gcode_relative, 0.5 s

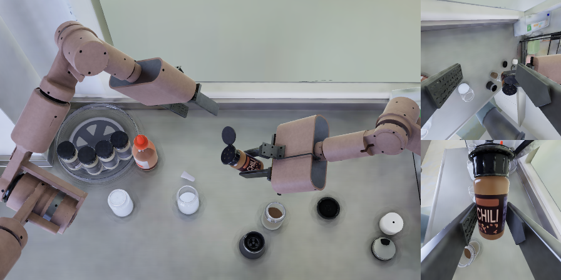R 434 -69 186, 10 70 -71, 99 -14 0, 40. L 536 42 246, -4 -64 -77, -23 -74 63, 82. Camera 65 11 1230, 38 0 -93, 1 -100 0

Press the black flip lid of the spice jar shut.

T1 G91 G1 X0.0 Y0.0 Z0.0 A0.0 B0.0 C0.0 S0.0
T2 G91 G1 X-10.4 Y-21.7 Z-2.9 A-3.4 B4.0 C-0.4 S82.0
